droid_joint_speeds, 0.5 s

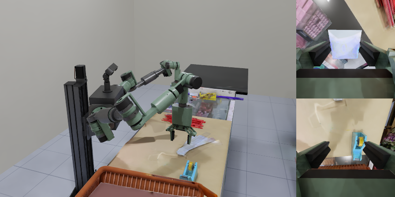R joints 28 30 9 -75 107 120 -34, 544 -470 182, 0 0 -100, 96 -29 0, 74. L joints -22 34 -6 -108 -113 97 -18, 513 376 52, 0 -1 -100, -80 -60 0, 64. Torso joints 482. Base. Head 0 41. Camera 521 -1636 835, -11 93 -34, 99 12 0

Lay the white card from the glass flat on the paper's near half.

[0.00, 0.00, 0.00, 0.00, 0.00, 0.00, 0.00, 0.01, -0.14, 0.71, 0.01, 0.03, -0.12, -0.22, -0.64, 0.24, 0.000, 0.000, 0.000, 0.000, 0.00, 0.00]
